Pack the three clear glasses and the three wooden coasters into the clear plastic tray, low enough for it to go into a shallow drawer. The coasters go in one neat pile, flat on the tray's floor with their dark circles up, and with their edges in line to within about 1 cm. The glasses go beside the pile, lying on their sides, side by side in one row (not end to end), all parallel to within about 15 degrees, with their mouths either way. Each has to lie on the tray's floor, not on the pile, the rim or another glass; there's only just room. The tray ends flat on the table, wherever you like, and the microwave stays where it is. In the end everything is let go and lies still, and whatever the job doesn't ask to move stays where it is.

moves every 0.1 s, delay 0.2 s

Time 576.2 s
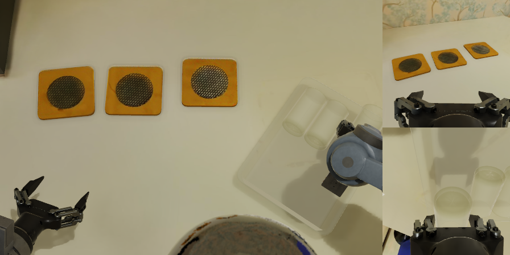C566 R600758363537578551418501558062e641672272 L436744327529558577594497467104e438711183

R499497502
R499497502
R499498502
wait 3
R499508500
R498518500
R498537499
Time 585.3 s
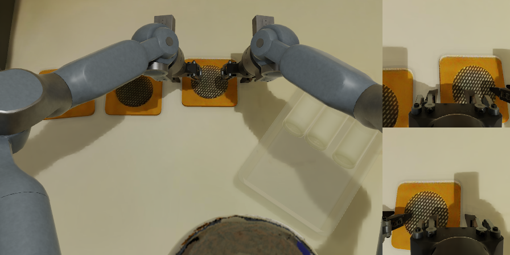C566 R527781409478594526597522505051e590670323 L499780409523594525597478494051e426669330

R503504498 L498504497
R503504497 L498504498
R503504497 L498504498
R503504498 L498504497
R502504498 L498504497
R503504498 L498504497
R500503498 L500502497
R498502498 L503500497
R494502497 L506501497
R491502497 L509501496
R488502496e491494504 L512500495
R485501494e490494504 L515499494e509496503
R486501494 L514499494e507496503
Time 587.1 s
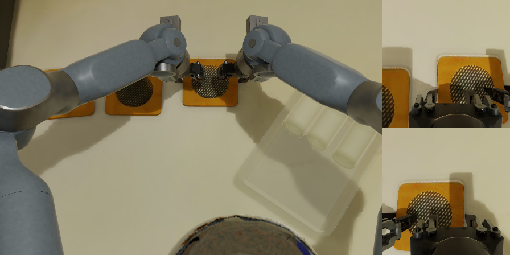C566 R526781409481595527598518504051e587668324 L501780409520594526598480495052e429668331

R487501494499499503500 L512499494
R487501494499499503500 L512499494
R487496494499499503500 L515494494
R488491495499498503500 L517489494
R491483491499499502500 L520481492499503498500
R493477489499501502500 L522475489499504498500
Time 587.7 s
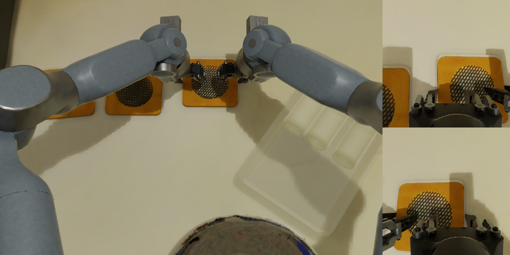C566 R526780409481595526598519504051e589667324 L501780408520595525598481496052e428667331

R497470483499502503500 L525468484500505497500
R499466477500503504500 L527464479500506497500
R503465473500504503500 L531464475500507497500
R505467468499504502500 L532466473499508498500e495492498
R506473466500504503500e536495479 L533472470499509498500e497496499
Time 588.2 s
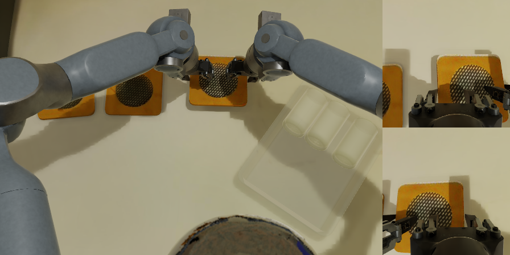C566 R532767401484595528598518496051e601660319 L508766401521595524598481489052e426661331

R508479465500505503500e537503476 L536477468500509497500
R509488460499506503500 L536487464499510498500
R511493459499506503500 L537491463499510498500
R513496458500506503500e532511470 L540494461500511498500
R515497458500507502500e531515468 L540495460500511498500
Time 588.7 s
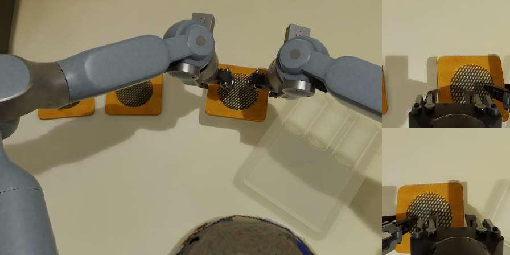C566 R544759385488595530597518482051e618657308 L520758388524595520595481476052e426658331

R513498457499507503500 L539495460499511498500
R513496460500506503500 L539495461499511498500e513506504
R514496460500507502500 L539495461500511498500e515507504
R515498459500507502500e522511465 L540497458499511498500
R514499460500507502500e521513462 L539498457499511498500
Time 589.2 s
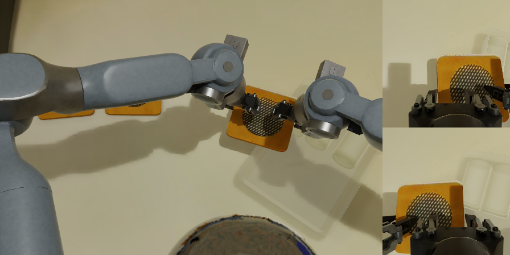C566 R558758365493595531592518466051e633660291 L535758372527595517590482461052e432659332

R514498461500507502500 L539497458499511498500
R514499462501506502500 L538499458498511498500
R514501464501507502500 L538501458499511498500
R510503468500506502500 L534502461499510498500
R508503473501504502500e509503471 L530503464498509498500
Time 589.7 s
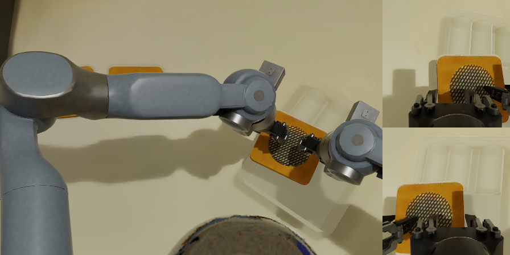C566 R572759345499595531586517451051e642662273 L550759356529595513583482447053e441660335

R502501483501502502500e506504478 L523502472498507498500
R498500490501501502500 L518501477498505498500
R495497499502500502500 L513499484498503498500
R493496502502499502500 L510498486498502498500
R492496504502499502500 L509498488498502498500
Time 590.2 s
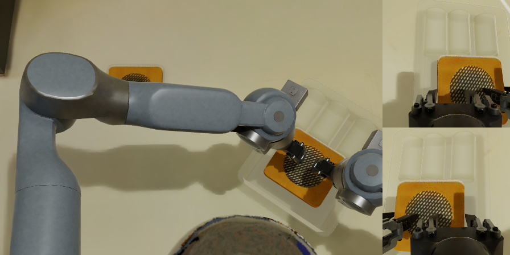C566 R577762335501595530583516446052e646662263 L556760348529595511578483440053e447662335

R492496504502499503500 L509498488498502498500
R492496504502499503500 L509498488498502498500
R492496505 L509498488498502498500
R492496505 L508498488498502498500
R492496505 L508498488498502498500
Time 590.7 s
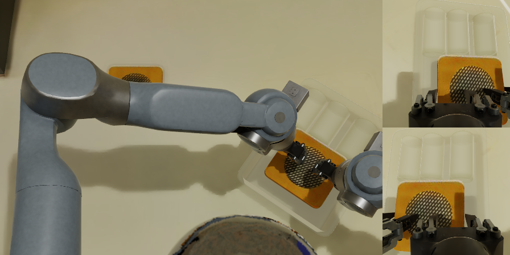C566 R577762335501595531582517446052e646662262 L557760348529595511578482441053e448662335

R492501504 L508503487498502498500
R491506504 L508508487498502498500
R491519503 L508520486498502498500
R491528504501498501500 L508529486
R491532502 L508533484497501499500
R492531503502498502500 L508532486497501498500
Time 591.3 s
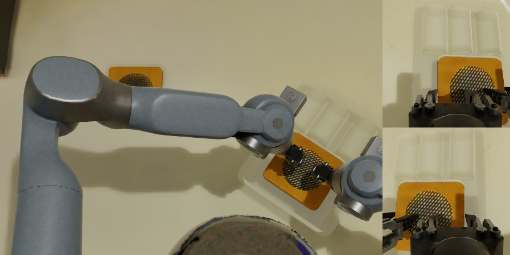C566 R577769334501595531583517446052e645664263 L556769348529595511578483440053e448666335

R492521503502498502500e498513502 L509521487498501498500
R492510503e498510501 L508511486498501498500
R492503506 L509503489498501498500e502509498
R491501506502499502500 L509503489498501498500
R496500504502499502500 L504500496498502498500
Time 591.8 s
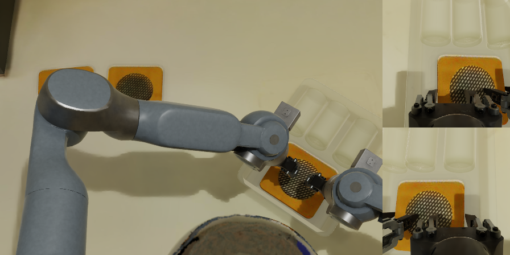C566 R577780333501595530583516447052e644669265 L556779347529595511579483441053e450672334

R502500500502498503500 L499498502498502498500
R504499499 L499497503
R505499496 L498497503
R502500496 L498497503
R501501497 L499497502
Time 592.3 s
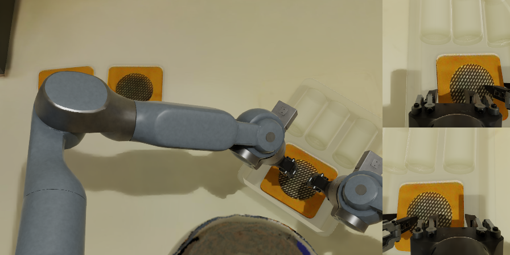C566 R577780334498594533584520449051e645668263 L555780347531595508577480440052e448674334

R500501498 L501498501
R501501498 L500498501
R501501498 L500498501
R501501498
R501501498
R500501499
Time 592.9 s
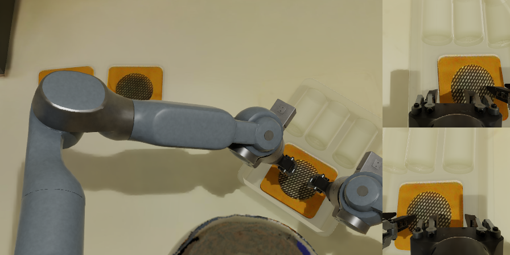C566 R578780334498594533584520449051e645668262 L555779347531595508577480440051e448673334

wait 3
R500493500 L500493500
R500486500 L500486500
R498472504 L497473502
R494462507 L493464503500499500500
R482457516502496501500 L483460511500496500500
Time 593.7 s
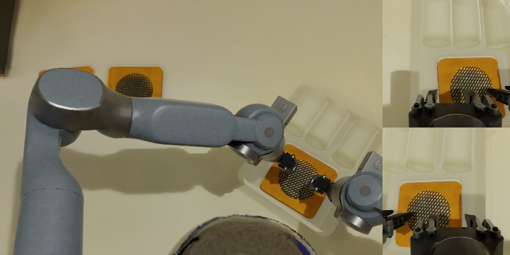C566 R578775332498595531583519448051e645666263 L554773347531595508577480440051e445670334

R473458522502494502500 L473461514500495500500
R460468531502492503500 L458472521500494500500
R452479537503490503500e485519539 L451482524500493500500
R450489540503490503500e480525543 L445492526500491500500
R450495539502490504500 L445496526499491500500
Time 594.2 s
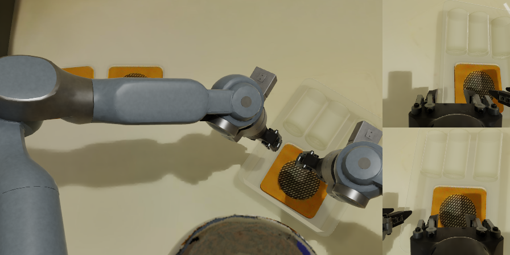C566 R561758344490594533588523459051e642667272 L537757357530595511583480448051e430660331

R450498539502490503500 L442500527499492500500
R450498542503491503500 L443500529500491500500
R448499542503491504500e468522538 L442501529500491501500
R449499542503491504500e466524534 L443501529500491500500
R449501540503491504500 L442501531500490500500
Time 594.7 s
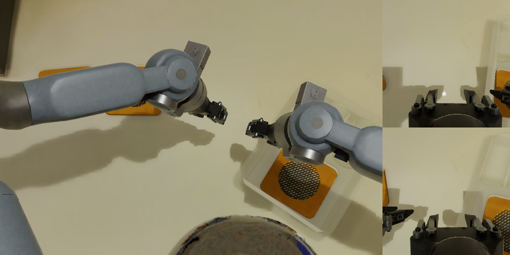C566 R533756363478591534593531478051e628676293 L508756371528595515590480462051e409656322

R449500541504491503500 L441502530500490500500e478490483
R450499541504491503500 L441501531500491500500e481489484
R450499542504491503500e458514527 L439501532500491500500
R452504542504492503500e456515524 L440504532500490500500
R450507540503492504500 L440508531500490500500
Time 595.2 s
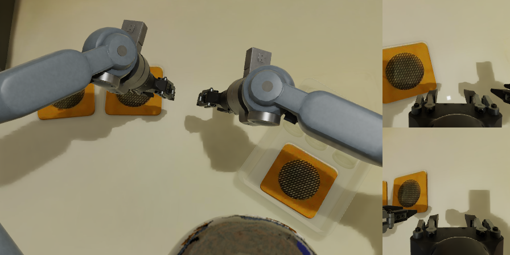C566 R505756383465587534593537499051e608684309 L478756387526595520595479477051e398653313

R456513537503493503500 L444514529500491500500
R460517536504494502500 L446519528501491500500
R472524527503495501500 L459525520500493500500
R481528520502497501500 L469530514499494500500e507505507
R494528512 L484530507500497501500e510502510
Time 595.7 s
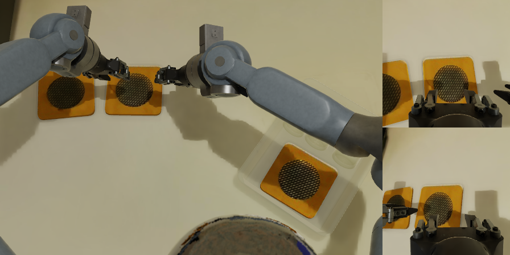C566 R480762399454582534589543516051e588688318 L452763400524594524597478491051e395652311

R499526505e489500503 L492526503
R500518503e494495504 L498518500
R501511503 L498514499
R500503503 L499507501e506495505
L500503500e506494505
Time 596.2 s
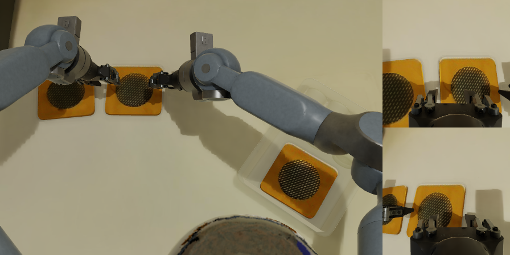C566 R479774402454582534589543516051e581690320 L448774402523594525597478493051e398654313

hold
hold
hold
hold
hold
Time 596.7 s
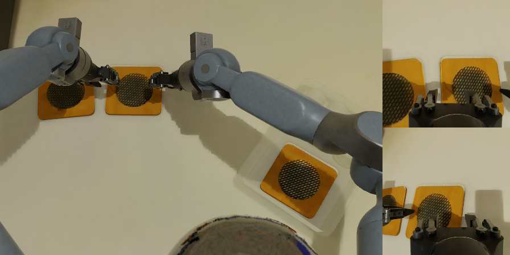C566 R479774402454582534589543516051e580690320 L448774402522594524597479493051e400653315

hold
R500511499 L502511499
R499522498 L504522499500501499500
R499521496 L504520497
R498511498 L501511498e509498507
R494503500 L506503500e510492508
R492502498 L509502497
R490500495e494495504 L513501495
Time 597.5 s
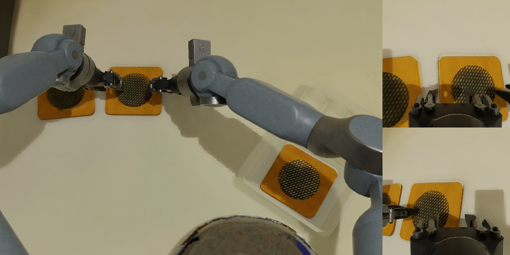C566 R477780402454582535589543516051e578692320 L450780402523594525597478493051e402655317

R488499494e494494504 L517501494
R490499494 L516501494
R490499493 L515501494e506496504
R490499493 L515501494e505497504
R490499493 L514500494
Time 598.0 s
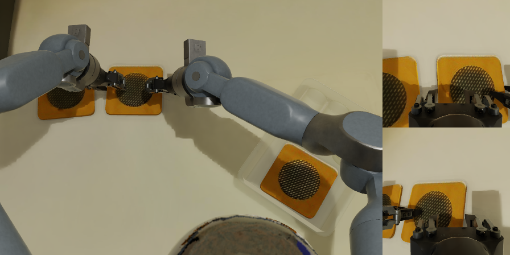C566 R476780402456582536590542515051e576690321 L451780403521594526598480494052e404653318

R490499493 L514500494498502498500
R490499493 L514501494499502498500
R490499493 L514501494
R490499493 L514500494
R490499493 L514500494499501498500
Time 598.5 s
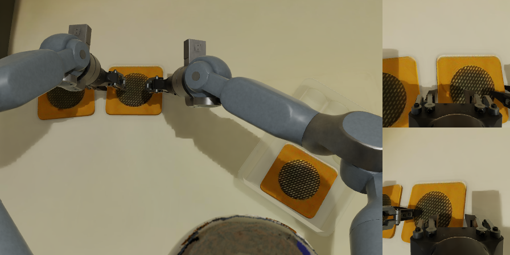C566 R476780402456582536590541515051e576690321 L451780403520595526598481494053e405653319

R490499493 L514501494498501498500
R490499493 L514500494498502497500
R490499493 L514500494499502497500
R490499493 L514500494499502498500
R490499493 L514500494
